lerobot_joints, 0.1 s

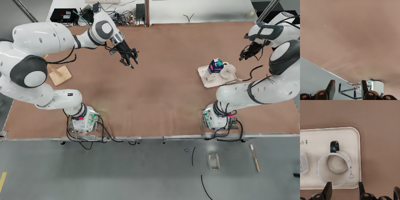R joints -8 -18 -23 -146 -6 128 -36, 363 -734 208, -2 4 -100, 19 -98 -4, 42. L joints 4 -10 -43 -130 -52 110 -65, 270 93 290, -43 -49 -75, 78 -62 -4, 42. Camera -297 -16 1061, 37 1 -93, -2 -100 -2
{"right_j1.pos": -7.9, "right_j2.pos": -18.4, "right_j3.pos": -23.4, "right_j4.pos": -146.3, "right_j5.pos": -6.1, "right_j6.pos": 127.7, "right_j7.pos": -36.2, "right_grip.pos": 50, "left_j1.pos": 4.3, "left_j2.pos": -10.0, "left_j3.pos": -43.3, "left_j4.pos": -130.3, "left_j5.pos": -51.7, "left_j6.pos": 110.5, "left_j7.pos": -65.4, "left_grip.pos": 49}

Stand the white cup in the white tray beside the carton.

{"right_j1.pos": -7.8, "right_j2.pos": -17.9, "right_j3.pos": -23.5, "right_j4.pos": -146.1, "right_j5.pos": -6.0, "right_j6.pos": 127.8, "right_j7.pos": -36.2, "right_grip.pos": 49, "left_j1.pos": 4.3, "left_j2.pos": -10.0, "left_j3.pos": -43.3, "left_j4.pos": -130.3, "left_j5.pos": -51.7, "left_j6.pos": 110.5, "left_j7.pos": -65.4, "left_grip.pos": 50}
